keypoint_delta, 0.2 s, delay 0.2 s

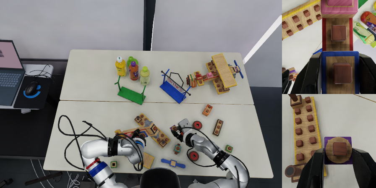R 160 944 263, -52 63 57, 81 17 56, 31. L -19 858 222, 8 72 69, -53 -56 64, 31. Camera 1048, -1 90 44, 100 2 0

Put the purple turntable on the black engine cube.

R486471495478460503449466492 L503506498500508492481495510
